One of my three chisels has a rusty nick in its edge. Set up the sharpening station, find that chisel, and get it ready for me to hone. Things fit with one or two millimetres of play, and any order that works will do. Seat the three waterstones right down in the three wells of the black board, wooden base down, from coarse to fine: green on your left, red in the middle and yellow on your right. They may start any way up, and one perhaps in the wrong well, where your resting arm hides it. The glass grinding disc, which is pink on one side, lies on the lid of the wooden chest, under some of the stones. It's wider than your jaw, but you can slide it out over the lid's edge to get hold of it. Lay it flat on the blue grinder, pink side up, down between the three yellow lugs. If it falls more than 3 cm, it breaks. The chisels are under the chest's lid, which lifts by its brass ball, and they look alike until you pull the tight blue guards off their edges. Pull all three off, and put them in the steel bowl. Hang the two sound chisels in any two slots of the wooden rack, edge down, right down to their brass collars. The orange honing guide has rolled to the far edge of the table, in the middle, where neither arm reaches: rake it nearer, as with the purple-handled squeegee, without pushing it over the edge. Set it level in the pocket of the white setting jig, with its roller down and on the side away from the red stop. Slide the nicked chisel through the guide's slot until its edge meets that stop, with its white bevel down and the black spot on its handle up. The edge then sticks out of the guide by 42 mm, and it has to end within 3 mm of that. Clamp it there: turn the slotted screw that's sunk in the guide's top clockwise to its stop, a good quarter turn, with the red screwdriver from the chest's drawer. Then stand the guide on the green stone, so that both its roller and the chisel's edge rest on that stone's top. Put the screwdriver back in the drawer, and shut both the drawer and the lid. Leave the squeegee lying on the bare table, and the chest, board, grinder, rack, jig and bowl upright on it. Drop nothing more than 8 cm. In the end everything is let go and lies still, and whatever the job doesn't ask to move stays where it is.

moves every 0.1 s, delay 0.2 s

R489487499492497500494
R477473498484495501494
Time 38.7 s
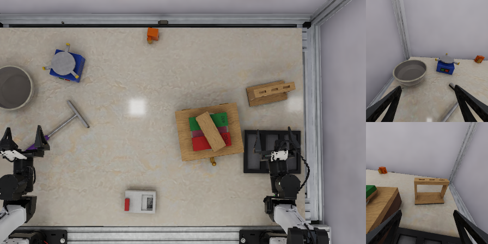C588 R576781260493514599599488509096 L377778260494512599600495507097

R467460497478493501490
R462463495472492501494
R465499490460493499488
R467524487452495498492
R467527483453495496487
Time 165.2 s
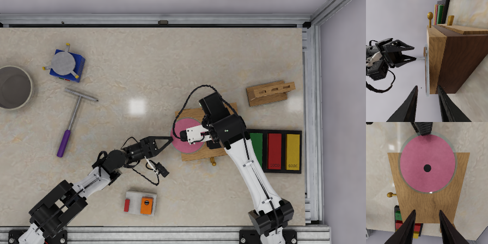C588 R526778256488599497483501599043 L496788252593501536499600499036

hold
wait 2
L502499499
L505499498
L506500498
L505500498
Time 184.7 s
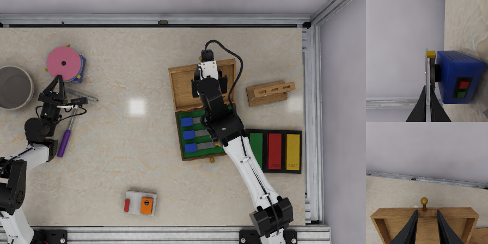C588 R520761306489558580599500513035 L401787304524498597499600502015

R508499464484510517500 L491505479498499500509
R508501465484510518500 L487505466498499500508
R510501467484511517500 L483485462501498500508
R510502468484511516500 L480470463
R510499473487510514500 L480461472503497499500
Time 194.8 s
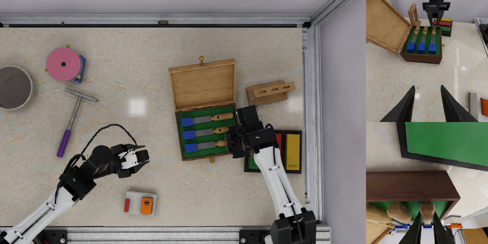C588 R542794249472596494515499401019 L474781240579558522527500404047

R472475496499495501490
R468487493496496500490
R470494494496497500490
R467492499497497501490
R474491500499497501490
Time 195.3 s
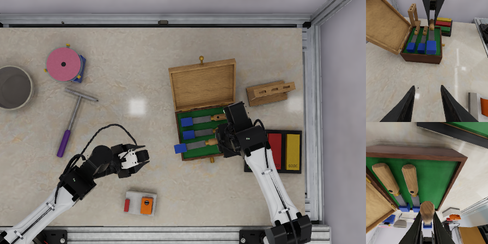C588 R531785250472596494521500402019 L474781240579558522527500404047

R478490500
R483491500499499501490
R483491501
R483492500500498501490
R486492499
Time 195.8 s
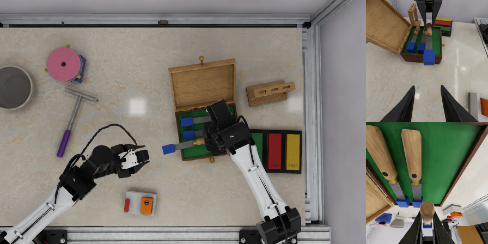C588 R522784251472596492525500403020 L474781240579558522527500404047

R488492499
R489492500500499501490
R489492501
R489493501500498501490
R492493500
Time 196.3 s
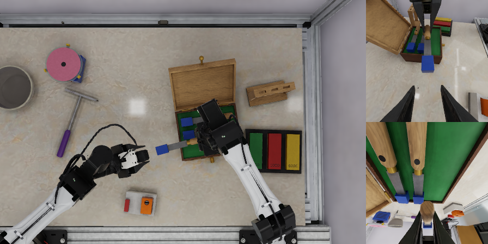C588 R517783251473596492527499404020 L474781240579558522527500404047

R495493499
R497493499
R498493499
R498493500
R498494500
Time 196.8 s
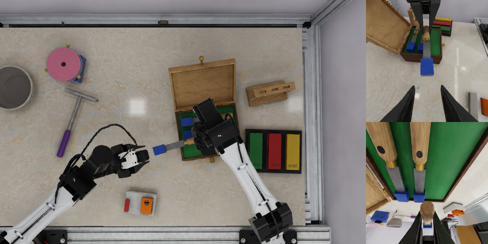C588 R515783251473596491528499404020 L474781240579558522527500404047

R498496499
R498498499
R499499499
hold
hold
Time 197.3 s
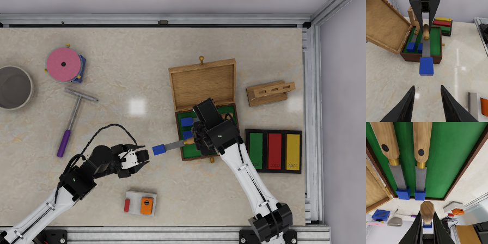C588 R515782251473596492528499404020 L474781240579558522527500404047

hold
L510500503500500499500
L517500506500500497500
L523499508501500496500
L524489510503500494500
L526480511506500493500
L524477512507500493500
L523479512506500494500
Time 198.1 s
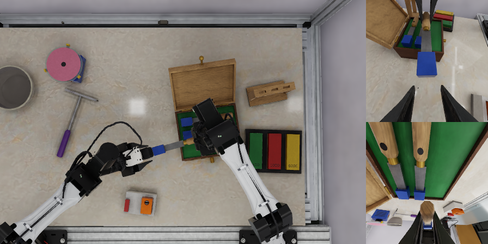C588 R515782251472596491528499404020 L477787240577560519528495404047

L521482511506499495500
L519483511506499495500
L518484510506499495500
L519485511506500495500
L517484510506500495500
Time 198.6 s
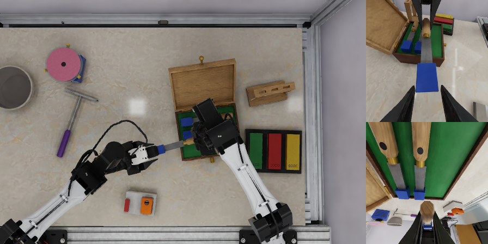C588 R515782251472596491528499404020 L481787241578559519528495404047

L515482509506500495500
L513480508506500495500
L512479508506499495500
L512479508506499495500
L512480508506499495500
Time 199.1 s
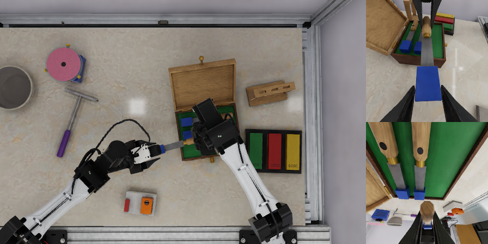C588 R515782251472596491528499404020 L482788242578559519527495404047

L511481507506500495500
L507487505504500497500
L502494503
hold
hold
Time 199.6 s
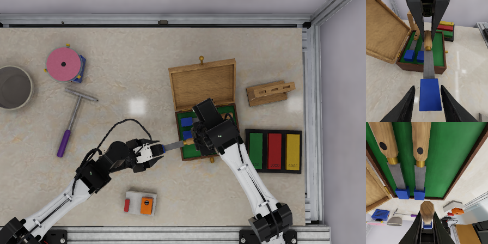C588 R515782251472596491528499404020 L485783244581555523528499404047

hold
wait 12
L499501499500500500460
L499501499500500500460
L500501499500500500467
L499501501500499500473
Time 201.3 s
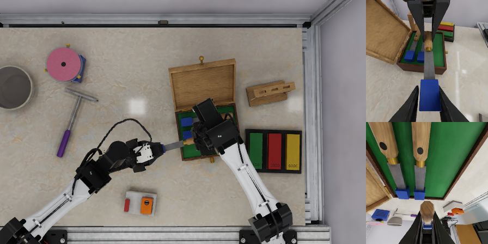C588 R515782251472596492528500404020 L486783244581555522527498404028

L499501501500499500473
L499501501500499500473
R509501501500501497490 L495507500498499502490
R517503504500503494490 L490513500496498505490
R523503505500503492490 L486517499495497507490
R528503506501504489490 L484521497493497508490
R533502506501505488490 L480524495491496510490
R540501508501506485490 L476528494490496512490
R545500509501506483490 L472530493489495514490
R550499510501507482490 L470532493488495515490
R550500509501507482490 L469533492488495515490
R552502509501507481490 L467536491486495516490
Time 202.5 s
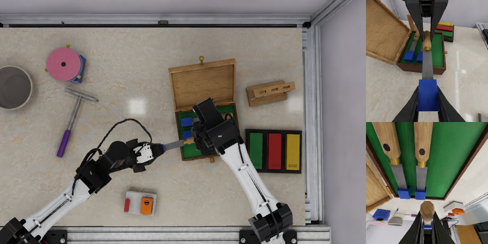C588 R515781252473596492527500404020 L486782244581554522527499404028

R555503510501508480490 L464539491485494517490
R557502510501508479490 L463540490485494518490
R557502510501508479490 L463540490485494518490
R560502511501508478490 L461541489484494519490
R561502511501508478490 L460542489484494519490
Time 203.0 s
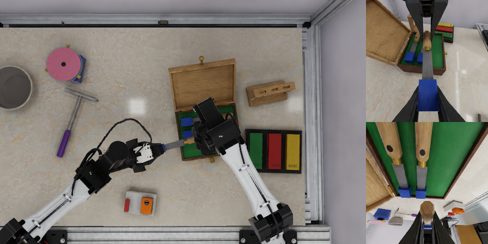C588 R516780252474596492527500404020 L486782244581555522527499404028

R557501511501508479490 L460540490484493519490
R554502511502507480490 L460540490485494518490
R550503511502507481490 L463538491486494517490
R528503505501503488490 L479520493492497509490
R512502500500500492490 L490509494496499504490
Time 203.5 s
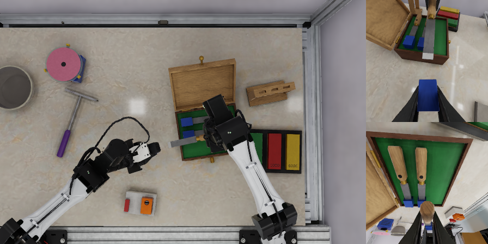C588 R530780255487599495519497402020 L477791242570568520533493406028

R506501498500499494490 L493505496497499502490
R505501499500499495490 L495503497
R504502499500499496490 L497500499
R502502499 L498497500
R500502499 L499496501
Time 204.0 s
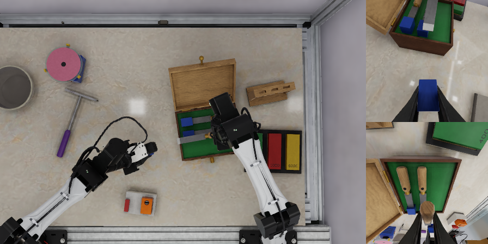C588 R533780255492600495518497402020 L474794240567572517534490407028

R499502500 L500496501
R499502500 L501495501
R500502500 L502495501
R500502500 L502496501
R500502500 L502498501
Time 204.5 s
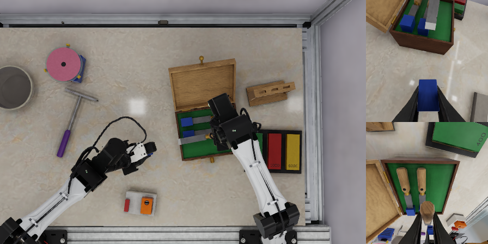C588 R533780255493600495519497402020 L474794241567572518535490407028

R500502500 L501499501
R500502500
R500502500
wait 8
R507494506505496504490 L488498507500496501490
R515486513510491508490 L474497514499492502490
R514484513511491508490 L474497513498492502490
R518470519517489510490 L467498514497489504490
R517461522522487512490 L464501511496488505490
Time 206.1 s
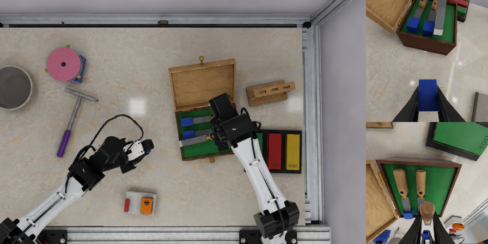C588 R536783256492600494524496403020 L470792245567571522540491409028

R511465517519488510490 L469506505495490506490
R513465519521487510490 L462507508495488507490
R514466522523485509490 L460507510494487507490
R510472518519488508490 L466509506494490507490
R513467521522487507490 L462508509494488507490
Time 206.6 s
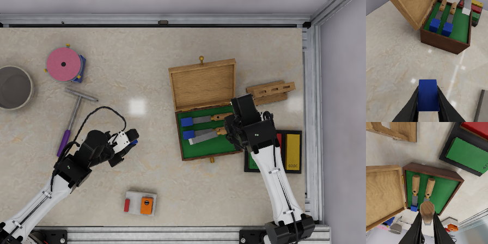C588 R542775260483598509537515408020 L459789251563572529550490414028

R513463524525486507490 L460507509494488507490
R510468519522488506490 L467507506494490507490
R513465521524487505490 L462506508494488507490
R514462524527486504490 L461506508494487507490
R510467521523488504490 L468505506494490506490
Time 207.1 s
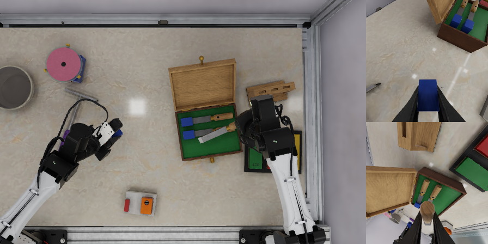C588 R549770265476594523547532418020 L447788257556575535562490422028

R513464522525488503490 L463503510495488506490
R513461524528487502490 L462502511494488506490
R510465520524488502490 L469501509495490505490
R513461522527488500490 L466497512496488505490
R513457524529487499490 L465495514496488505490
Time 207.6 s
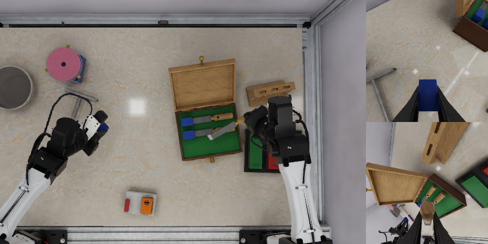C588 R555765270471589537557547432020 L434790261548579538573489432028

R510462521526489499490 L471495511497490505490
R512459522528489498490 L466494514496488505490
R514457523530488497490 L464496514495487505490
R511460520526490498490 L471498510495490505490
R513457522528490496490 L466499513495488505490
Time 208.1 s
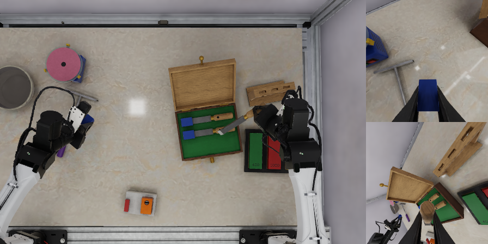C588 R559760275469581549566556450020 L423787267541581542581489442028

R514454523531489494490 L464503512494488505490
R510458520527490495490 L470505509493490505490
R513455520529490494490 L465506512493488505490
R514451522531490492490 L464510513491488506490
R511455519528491494490 L471513509491490505490
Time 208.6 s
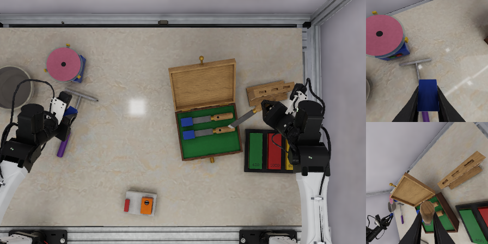C588 R565755279468573561573560467020 L411783273533581547588491453028

R514452520530491492490 L465513511491488505490
R515449521532490490490 L463513510490487505490
R512453517528492491490 L471512508491490505490
R514450518530492489490 L466511510491488505490
R514447518531492488490 L464512509490487505490
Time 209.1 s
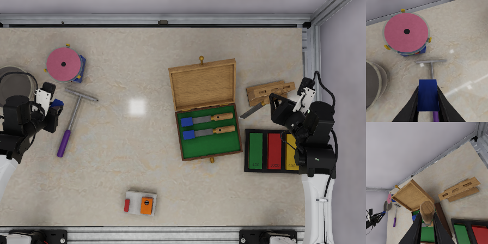C588 R570751284468563571581557486020 L399782279525584549594492466028

R512450515528493490490 L470512507491489504490
R514448516530493488490 L465512510490488504490
R515446517531493486490 L463513509490487504490
R512450514528494488490 L471513507490490504490
R512455513527495488490 L466513507490488504490
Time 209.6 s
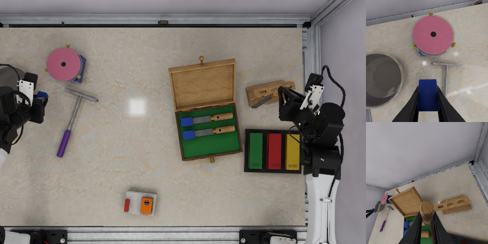C588 R575746289469553579588548502020 L388780285517586549597493478028

R510462511526495489490 L464514507489488504490
R507465508522496491490 L471513506490490504490
R505474507520497494490 L465514507490488504490
R503481506518497496490 L463514506489487504490
R502482504516498497490 L471514504489489503490
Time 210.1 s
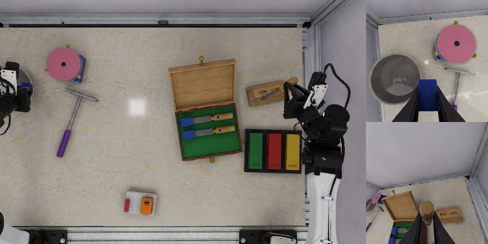C588 R578745292471545584592538512020 L376779291509587548599495491028

R502481504515498498490 L469514505489489503490
R503474506516499498490 L471516501489489503490
R503474506516499498490 L472515503489490503490
R503473505515499498490 L478517499490492502490
R503472505514499499490 L481517497490492502490
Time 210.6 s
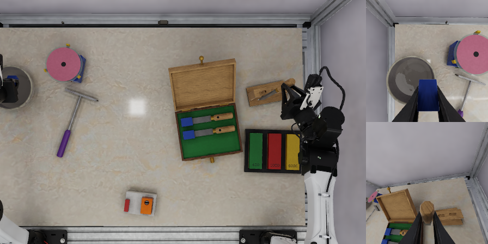C588 R578752291470544585592537513020 L366778297502589546600496503028

R503471505514499499490 L484517495490493502490
R503472505514499499490 L485516497490494502490
R503473505513499499490 L485516497491494502490
R503473505513499499490 L485517495490494502490
R503472505512499499490 L487518494490495502490
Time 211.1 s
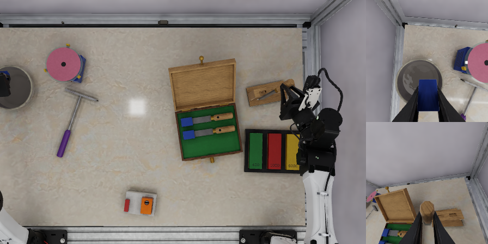C588 R578754291470543585592536514020 L360777299499590544599496510028

R503474505512499499490 L488517495491495502490
R503474505512499499490 L488517495491495502490
R503475505512499499490 L490517494491496502490
R503474505512499499490 L492517494492497502490
R503473505511499499490 L495518491492497502490
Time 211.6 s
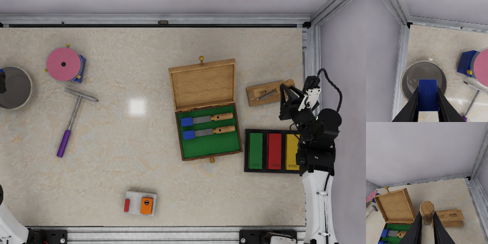C588 R578754291470542586592536515020 L356777301497590543599497514028

R503472505511499499490 L496518491492498501490
R504472505511499499490 L496518491492498501490
R503473505511500499490 L497518491492498501490
R502475504510500499490 L497516493493498501490
R500479503508500499490 L498511495495499501490
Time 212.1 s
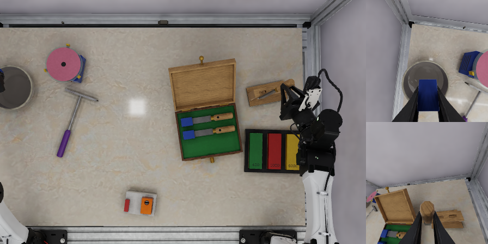C588 R579753292470539587592536516020 L356779300496592540599498515028

R500481502507500499490 L499503498
R500484501505500499490 L499497500
R500489501504500499490 L500496502
R500496501 L500498502
R501503500
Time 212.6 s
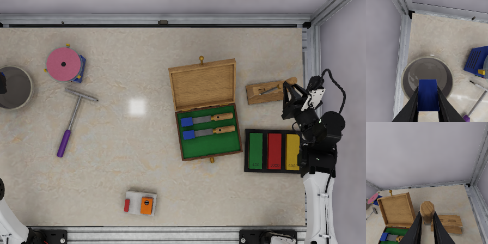C588 R578747293470532590592533519020 L355781298495593535599499517028

R501507500497501501490
R500508499496500501490
R500508499496500501490
R500508499497500500490
R500507500497500500490
R500506500
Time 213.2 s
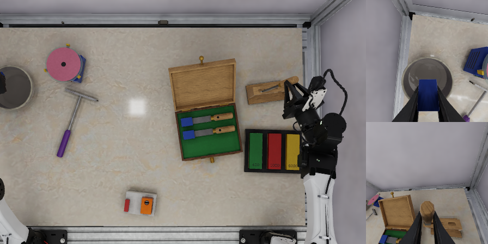C588 R578746293470531590592533520020 L355781298495593535599499517028

R501505500
R501504501
R501502501
hold
R501501501
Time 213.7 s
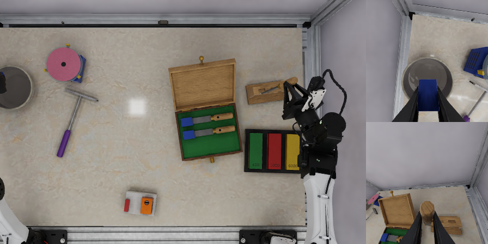C588 R578747292470533589592533519020 L355781298495593535599499517028

R501502501
R500502501
R500502501
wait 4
R500500500500503500490 L500515501
R500500501500506500490 L500529502498500500490
R500500501500507500490 L500541503497500500490
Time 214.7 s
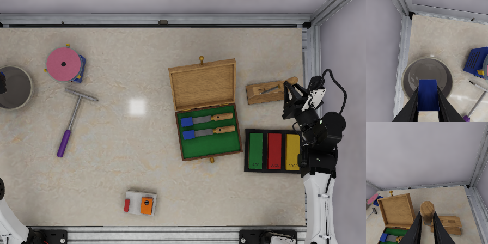C588 R579747293470534589592533519020 L355782299495593536599499517028

R501501500500508500490 L500539504497500500490
R498500499500506501490 L500536505
R496500498501504501490 L500527503
R495500498501503502490 L500524502499500500490
R495500497 L500519503
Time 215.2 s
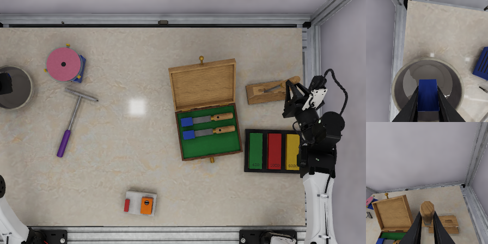C588 R580748293476535591594532513020 L355794299495595532599499517028

R494499497 L500520502499500500490
R495498497 L501522500
R497496497 L501522499
R498496498 L501520498497500499490
R499496499 L501519498
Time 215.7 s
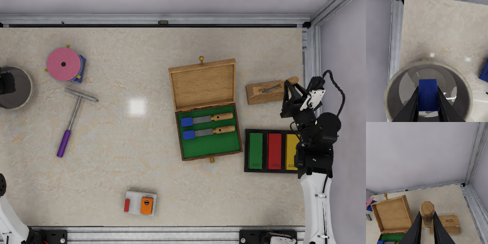C588 R579749293477534591594533511020 L355798300495595532599499517028

R500497500 L501519499
R500498500 L500514499
L500510499
L500508498
L501508498
